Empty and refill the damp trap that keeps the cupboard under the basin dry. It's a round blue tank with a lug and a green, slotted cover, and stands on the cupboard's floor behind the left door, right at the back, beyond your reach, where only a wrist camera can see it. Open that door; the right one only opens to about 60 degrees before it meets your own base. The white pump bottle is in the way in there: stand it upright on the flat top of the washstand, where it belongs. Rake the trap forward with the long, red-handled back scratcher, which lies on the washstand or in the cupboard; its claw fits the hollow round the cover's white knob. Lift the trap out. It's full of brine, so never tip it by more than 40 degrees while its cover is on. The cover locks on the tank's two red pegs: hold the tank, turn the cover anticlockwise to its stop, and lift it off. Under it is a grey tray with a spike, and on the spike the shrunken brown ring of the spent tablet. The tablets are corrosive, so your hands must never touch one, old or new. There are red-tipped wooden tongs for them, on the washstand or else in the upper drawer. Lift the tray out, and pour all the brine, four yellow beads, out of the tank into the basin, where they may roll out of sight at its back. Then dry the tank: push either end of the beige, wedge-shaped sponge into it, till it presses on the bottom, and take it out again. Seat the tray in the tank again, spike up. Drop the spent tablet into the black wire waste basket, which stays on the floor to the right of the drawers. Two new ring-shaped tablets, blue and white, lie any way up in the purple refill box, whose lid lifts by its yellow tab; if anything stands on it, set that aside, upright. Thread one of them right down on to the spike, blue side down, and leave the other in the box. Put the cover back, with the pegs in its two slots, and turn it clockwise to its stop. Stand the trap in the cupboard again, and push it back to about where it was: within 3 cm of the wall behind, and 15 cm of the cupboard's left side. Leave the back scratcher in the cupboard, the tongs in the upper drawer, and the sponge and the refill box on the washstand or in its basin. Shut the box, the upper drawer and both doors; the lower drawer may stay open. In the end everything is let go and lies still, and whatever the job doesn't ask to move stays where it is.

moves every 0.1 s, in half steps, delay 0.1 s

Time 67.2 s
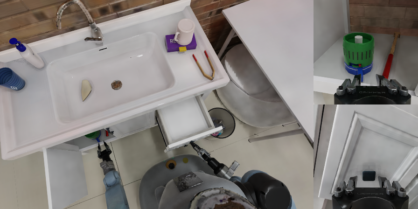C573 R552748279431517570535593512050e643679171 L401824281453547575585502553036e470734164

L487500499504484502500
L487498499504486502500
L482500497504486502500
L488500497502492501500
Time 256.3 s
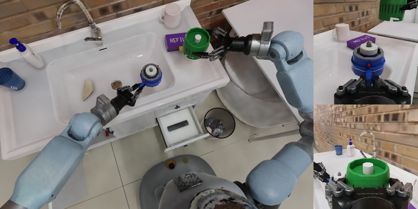C573 R533642359406526522523500597093e655669284 L486678331554544571579501439014e412611202

R454500479500494500490
R444502477500492500490
R430504465500488500490e477494530
R455502477e492480514
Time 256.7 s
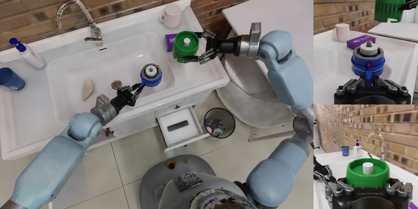C573 R523641354405525516517500599093e651670289 L486678331554544571579501439014e412611202

R456506480
R444508477501498498490
R428512464499492497490
R455508477e489484515
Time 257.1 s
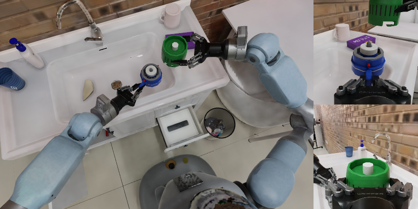C573 R512642350404526514514499599093e648668293 L486678331554544571579501439014e412611202

R456506480e490480513
R446508478500498500490
R431512463500492500490
R455510477
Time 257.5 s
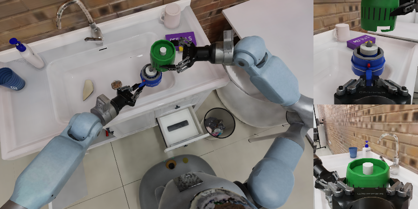C573 R502643345404526511511499599093e644667297 L486678331554544571579501439014e412611202

R466516484e494482510
R466522488e497476507
R466528484501498498490
R473520487
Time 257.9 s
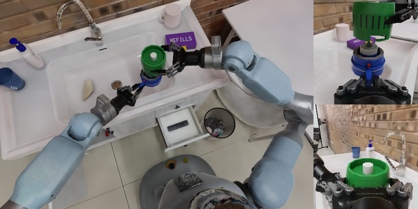C573 R494646342404526510510499599093e641665300 L486678331554544571579501439014e412611202

R486522492
R494524498e510478497
R497524501e513470495
R501520503
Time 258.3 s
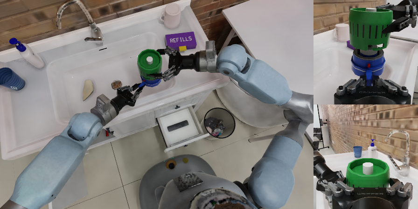C573 R492649340404525509509499600093e641664300 L486678331554544571579501439014e412611202

R500516500
R498516499
R498518499e505486498
R499518502e505480498
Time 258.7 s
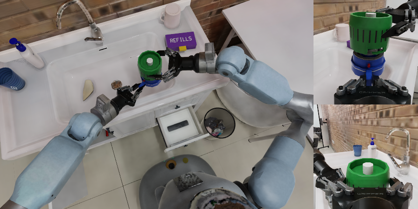C573 R491652340404525509509499600093e642662299 L486678331554544571579501439014e412611202

R501510503
R499504502
hold
hold
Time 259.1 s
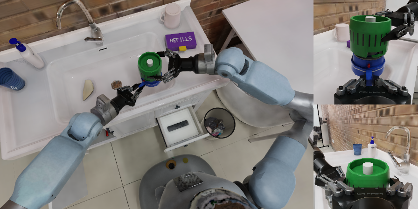C573 R492653340404526509509499600093e643660299 L486678331554544571579501439014e412611202

hold
R495504502499500493490
R492506503497500486490
R489500506500502485490
R491502507501502487490e487464512
R494506504500502489490e493460506
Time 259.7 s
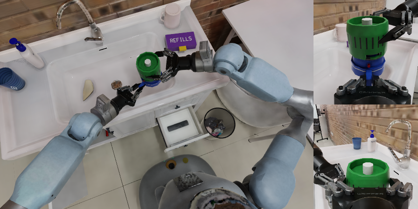C573 R490654341407534509510499600093e640658302 L486678331554544571579501439014e412611202

R497508507501502492490
R501508503
R506512502
R506510500e510476491
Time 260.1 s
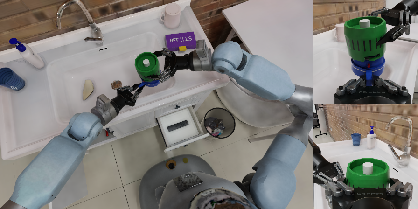C573 R489655341408538510510498599093e639653302 L486678331554544571579501439014e412611202

R507506499499500502490e513472488
R513504501
R513504501
R508506497499500513490
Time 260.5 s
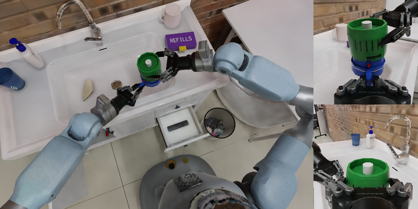C573 R491656341408537510511499599093e642650300 L486678331554544571579501439014e412611202

R505510498500500526490
R504518500498500516490e518512483
R501520498e506498496
R498508499
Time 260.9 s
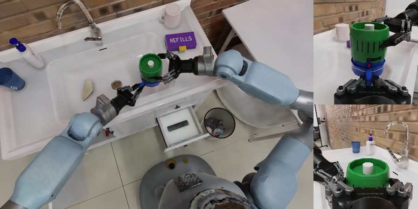C573 R492658341404526510511500599093e645653297 L486678331554544571579501439014e412611202

R498512499499500502490
R500516500
R501518498
R501516498497500501490
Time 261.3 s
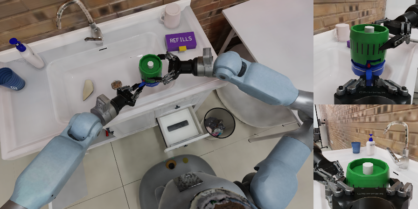C573 R492659342404525510511501599093e645653297 L486678331554544572579501439014e412611202

R500514500
R500518500
R500516500
R500512500
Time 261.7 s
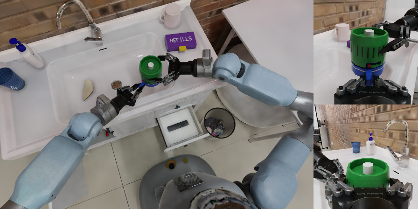C573 R492661342403524510511502599093e645654297 L486678331554544572579501439014e412611202

R501510498
R501508498
R501508498
R501508498
R501508498
R500508500
R500508500
R500508500
R500508500
R500508500
R500506500
R500504500
